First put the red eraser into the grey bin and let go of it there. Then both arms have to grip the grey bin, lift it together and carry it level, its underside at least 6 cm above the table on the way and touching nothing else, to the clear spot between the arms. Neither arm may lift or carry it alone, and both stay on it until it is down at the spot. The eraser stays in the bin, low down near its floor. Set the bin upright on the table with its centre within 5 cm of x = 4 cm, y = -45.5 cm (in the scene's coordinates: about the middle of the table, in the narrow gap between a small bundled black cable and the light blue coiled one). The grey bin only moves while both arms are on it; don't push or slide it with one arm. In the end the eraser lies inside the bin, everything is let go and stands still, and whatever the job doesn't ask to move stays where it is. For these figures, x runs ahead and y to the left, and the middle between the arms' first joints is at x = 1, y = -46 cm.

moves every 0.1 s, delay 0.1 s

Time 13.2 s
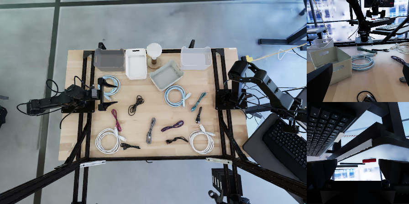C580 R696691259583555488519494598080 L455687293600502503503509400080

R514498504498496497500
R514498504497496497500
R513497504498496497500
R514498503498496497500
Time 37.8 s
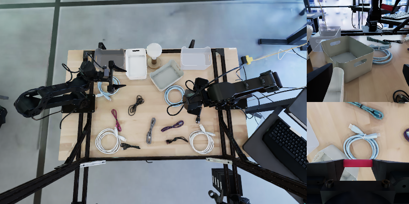C580 R555687290489596525476522405050 L466691318599514499498503400080

R493502513501506499490 L505501509
R493502513501507499490 L505501509
R492502513502507499490 L505501509499501501500
R493503513502506498490 L504501510
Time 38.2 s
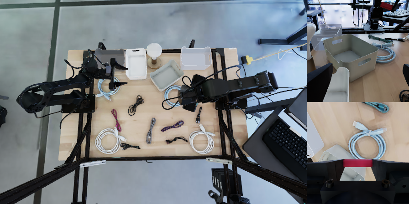C580 R552688295493596528468524408050 L468692322599516498497502400080

R493503513501506498490 L504501509500501502500
R494502511501505499490 L503501507
R494502511501505499490 L504500507
R495503512501505499490 L504501507500500501500
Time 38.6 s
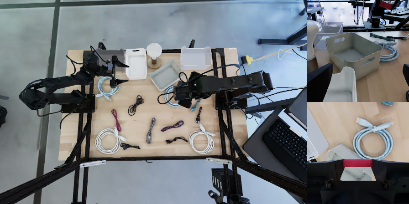C580 R549689299497595530462526411050 L469693325598518497496502400080

R494504513501506499490 L504500508
R494503513501506499490 L503502508499501501500
R494503513501506499490 L503501508
R494503514502505499490 L504500507500501501500
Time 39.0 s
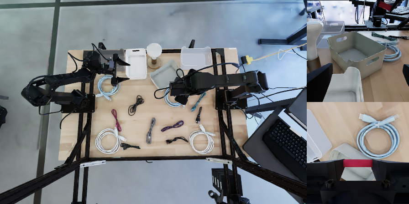C580 R547691304500595531455528415050 L470693328598519496496501400080

R494504513502505498490 L504501507500500502500
R496503510501504498490 L503500506
R496503509500504499490 L502500504
R495504512501504499490 L502500503
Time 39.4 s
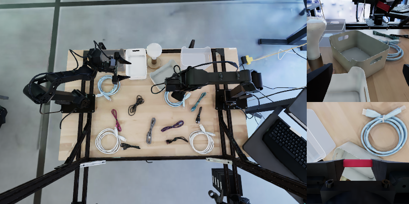C580 R545692309504594532451530418050 L471693331598521496496500400080

R494505513501505499490 L502500502
R495504513501505499490 L501500502500501500500
R495505513501505499490 L501500502
R494505513501505499490 L501499502
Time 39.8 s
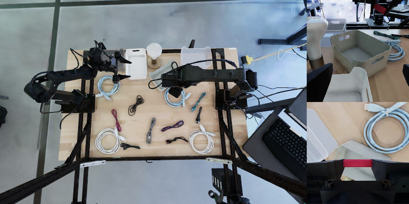C580 R543694313508594533446532422050 L472694332598521495495500400080

R494505514501505499490 L501500503
R495505514501505499490 L502500503
R497503508 L501500502
R496503508501502500490
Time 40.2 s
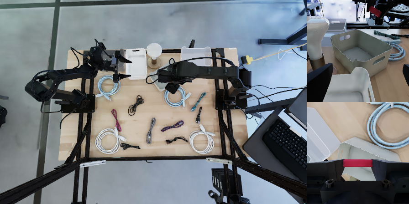C580 R541696318511594533441533426050 L472694333598521495495500400080

R495505510501503499490
R494507512500503499490
R494506512500503499490
R494506512501503499490
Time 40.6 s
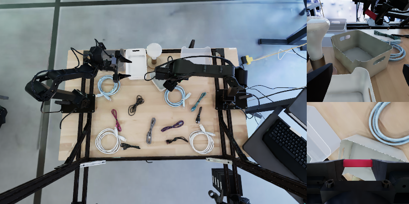C580 R539698322513593534439534429050 L472694333598521495495500400080

R494506512501504499490
R495507511501504499490
R495507511501503499490
R496505508
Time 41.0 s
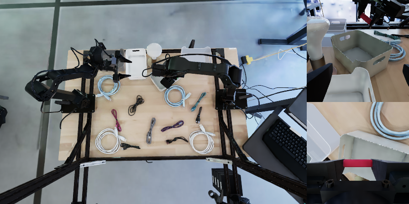C580 R536701327516593534436536432050 L472694333598521495495500400080

R496504507500501500490
R495505505
R495505504500501499490
R495505504
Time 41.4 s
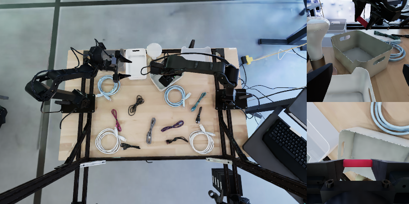C580 R534703329517593534435536433050 L472694333598521495495500400080

R495504504
R495504504
R496503503
R497504503
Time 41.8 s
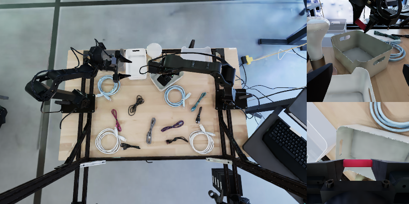C580 R533704331518593533435537434050 L472694333598521495495500400080

R497503503500501500490
R497503503
R497502503
R497503503
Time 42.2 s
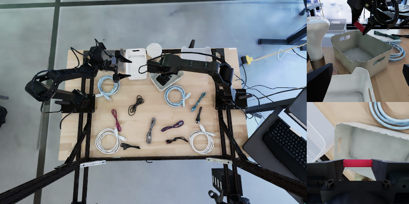C580 R531706332518593533434537434050 L472694333598521495495500400080

R497503503
R497503502
R497503503
R496503503501501500490
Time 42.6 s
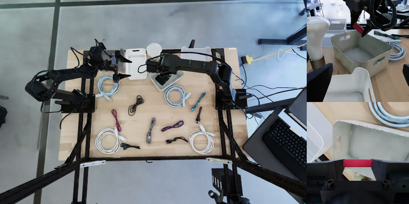C580 R530707333518593533434537434050 L472694333598521495495500400080

R497503503
R498502501
hold
hold
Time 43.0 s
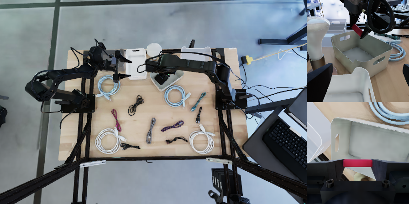C580 R529708333519592534434537435050 L472694333598521495495500400080

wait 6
R501506499
R502512499499499500490
R502511499
R501511500
R502512501500499500490
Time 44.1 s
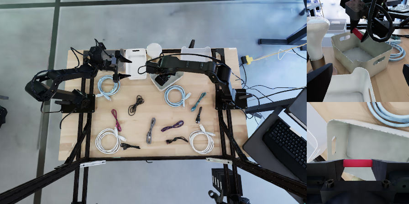C580 R530712333518592533434537434050 L472694333598521495495500400080

R502514502
R501514502
R501512502
R501507501
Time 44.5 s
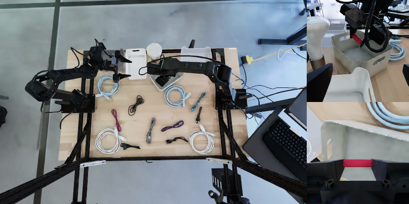C580 R531717334518593533434537434050 L472694333598521495495500400080

R501507501
R501508502
R501509502
R501509502
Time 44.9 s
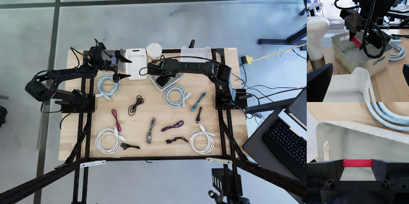C580 R531720334518593533434536434050 L472694333598521495495500400080

R501508502
R501507502
R501505502
R501505502
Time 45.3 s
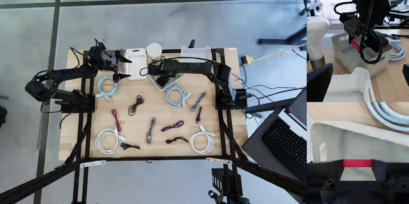C580 R532723335518593533434536434050 L472694333598521495495500400080

R500505502
R500505501
R500503500
R501503501
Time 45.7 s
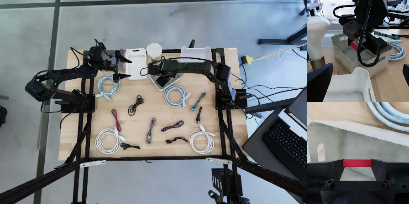C580 R532725336518593533434536434050 L472694333598521495495500400080

R501504501
R501505501
R500505501
R500505502
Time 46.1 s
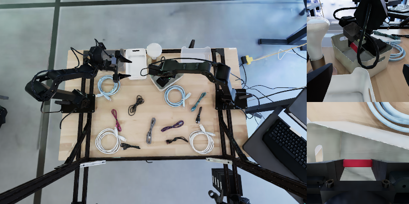C580 R532727336518593533434536434050 L472694333598521495495500400080

R500505502
R501505501
R501503501
R500501500500499500516
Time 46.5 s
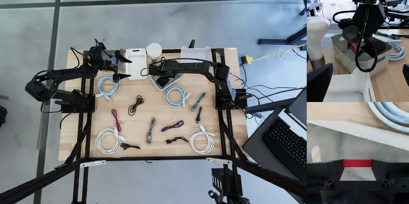C580 R532729336518593533434536434050 L472694333598521495495500400080

R499499500500499500516
R500500500500499500514
hold
hold
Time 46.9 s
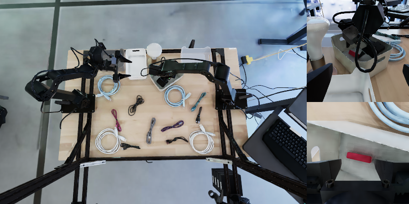C580 R532729336518593533435536433064 L472694333598521495495500400080

hold
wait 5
R499494499 L502501499501501502495
R499488497 L503502498501502503495
R499485497 L504501499502502503500
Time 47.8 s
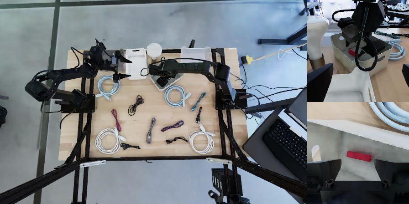C580 R532728336517593534435536433064 L473694333597523494494500400078

R499490498 L503500500
R499490497 L504501499502502502495
R499488496 L504502499502503504495
R498486496 L505502498502504504500
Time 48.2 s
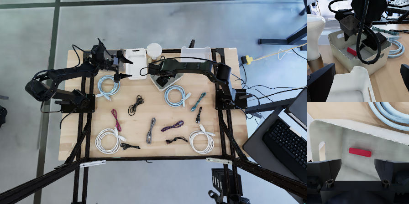C580 R531723335517593534435536433064 L474695332596526492491502400073

R498485496 L505502498503503504500
R498486497 L505503498503503504500
R498485496 L505503498502503504500
R499489497 L504501498502502503500
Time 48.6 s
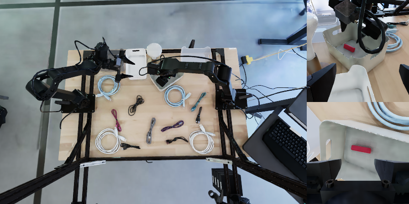C580 R531717334518593534436537433064 L476696331594533488486505401072

R503489498500501503493 L506502498503503504495
R506489500499502505493 L508504498504505506495
R508488500499502507495 L509504497505506507500
R508488500499502507500 L508504497505505507500
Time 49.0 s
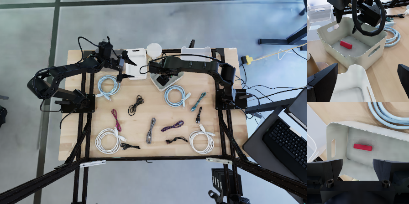C580 R532712333514593533433533434058 L478697330591540484480508402068

R509493501499502508493 L509504497505505507495
R512499503499503509493 L510505496505506507495
R513501504498503510500 L510505495505507508500
R510501503499502508500 L508504497504505506500
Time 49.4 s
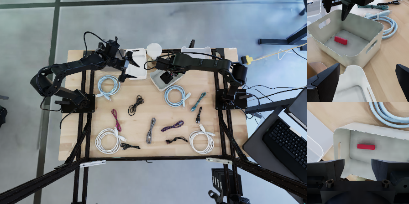C580 R536710334504595531427524436051 L482699329584550480471511405063

R510501503499501508492 L507504498504505506495
R511502503499502509493 L509505498505505507495
R513502505499502510500 L510504496506506508500
R510501503499502508500 L508504497504505506500
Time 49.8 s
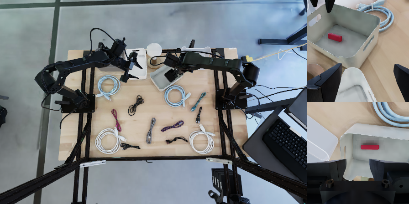C580 R540710336493595530423513438045 L486701327577559477462514409059

R510501503499502508492 L508503498504505506495
R511500503499502509492 L509504497505506507495
R513501505499503510495 L510505496506506508500
R510501503499502508500 L507504497504505506500
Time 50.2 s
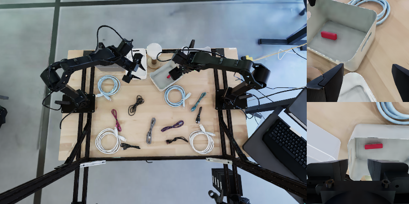C580 R545711338482594529420503441037 L489702326569568475453515413054

R508501502499501506493 L508504497505505507495
R508500502499501506493 L511505497506507509495
R508501503499501506495 L512505496506507509500
R504501501499501503500 L511505496506507509494
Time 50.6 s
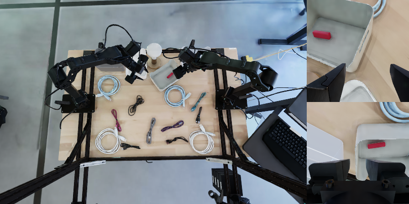C580 R548711339474592528418494442031 L493704324559577474444515419050

L511505496506507509494
L510505496506506508500
L506503498504504505500
L506503499503504505495
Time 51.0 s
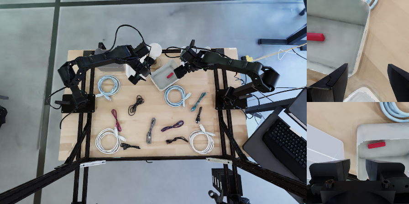C580 R549711339472592527419493442030 L497707323547585475435514425044

L507503498503505505495
L508504497504505506500
L507503497504504506500
L506502499503503505500
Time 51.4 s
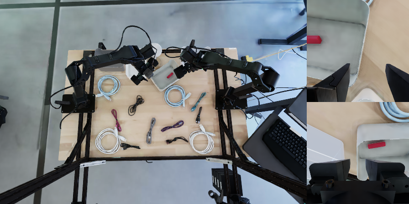C580 R549711339472592527419492442030 L500708322539589476429512430040

L505502498503503504495
L505502499503503503495
L504502499502503503500
L504502499502503503500
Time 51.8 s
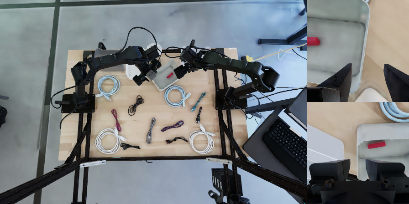C580 R549711339472592527419492442030 L501709322532592478426510434036

L504502499502502504500
L505501499503502504500
L504502499503503503500
L504501499502503503500
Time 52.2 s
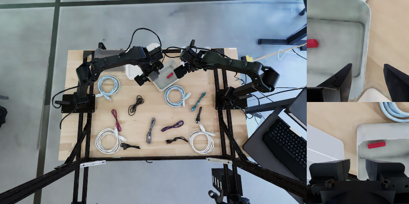C580 R549711339472592527419492443030 L503710321527594480423508437036

L504502499502503503495
L504502499502502503495
L504503498502502503500
L504502498502503503500
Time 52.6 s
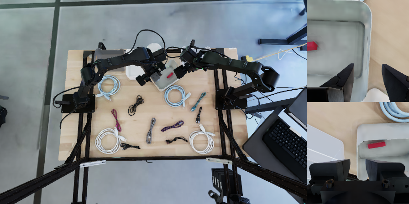C580 R549711339472592527419492443030 L505711321522596481420507440031

L503501500502502502500
hold
hold
hold
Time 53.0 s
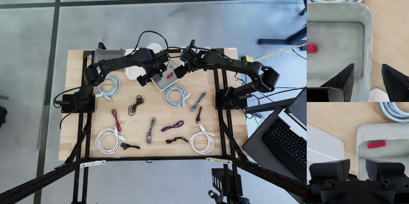C580 R549711339472592527419492443030 L506711320519597483419506442031

hold
R500504500 L500503500
R500506500500499501500 L500507499
R500508500 L499509498
R500506499 L499506499
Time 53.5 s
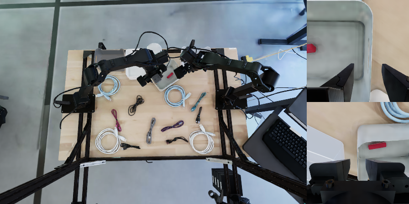C580 R549713339472592527418492443030 L505713320519597483419506442031

R500506499 L499504500
R500506499 L499505500
R500506500 L500506500
R500506500 L500506500
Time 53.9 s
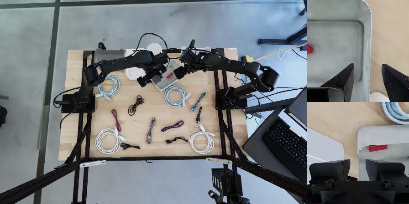C580 R549715339472592527419492442030 L505715320519597483419506442031

R500506500 L500505500
R500505500 L499506499
R500505500 L499506499
R500504500 L500504499
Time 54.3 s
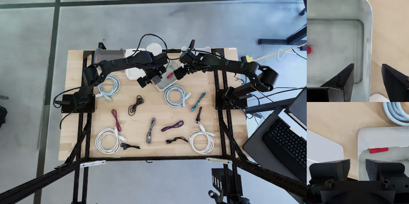C580 R549717339472592527419492442030 L505717320519597483419506442031

R500504500500499500494 L500504500500500500493
R500505500500499500494 L500504500500499500493
R500506499 L500505500
R500505499 L500506500
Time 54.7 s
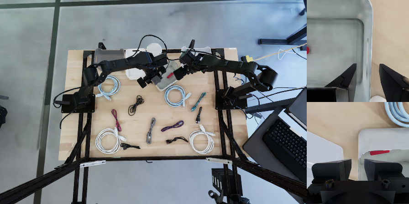C580 R549718339471592527419492442025 L505718320520597483419506442025

R500504500 L500504500
R500503500500500500475 L499503500499500500476
R500502500500500500475 L500501500500500500476
R500501499500500499487 L500500500500500500487
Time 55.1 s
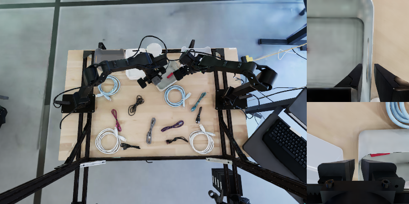C580 R549720339471592527419492442008 L505720320520596482419506441008

hold
hold
hold
hold
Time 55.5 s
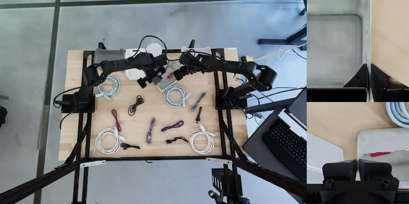C580 R549720339472592527419492442003 L505720320520596482419506441002

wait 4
R500496500 L499497500
R500493501 L499494500
R500483501 L500482502
R500473502 L499473502
R500465501 L499465501
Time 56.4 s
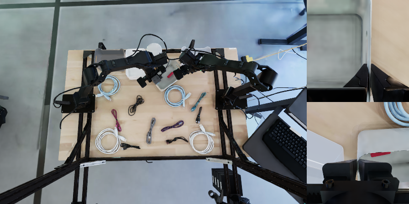C580 R549715339472592527419493442003 L505716320519597482419505441002

R500462499 L498462500
R495465492500497501498 L496465488500498500499
R491471484500495501498 L494470476500495500499
R491483486501493500498 L495484475500494500499
